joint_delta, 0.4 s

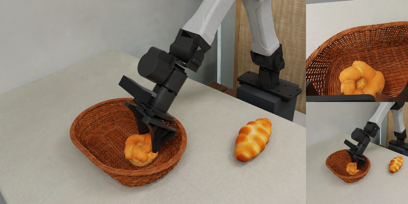R joints -3 111 70 -6 3 3, 474 -29 43, 69 -8 -72, -11 -99 0, 55. Camera 792 459 548, -48 -68 -55, -77 63 -11

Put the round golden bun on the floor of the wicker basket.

R501501502499501502519
